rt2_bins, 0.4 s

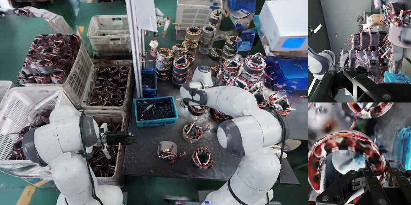R 566 -205 149, -2 4 -100, -5 100 4, 24. L 329 145 191, 0 -100 0, 0 0 -100, 80. Camera -99 47 1163, 57 -1 -82, -2 -100 -1

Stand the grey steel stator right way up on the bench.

0 128 128 100 128 128 129 254 128 128 128 128 128 128 23
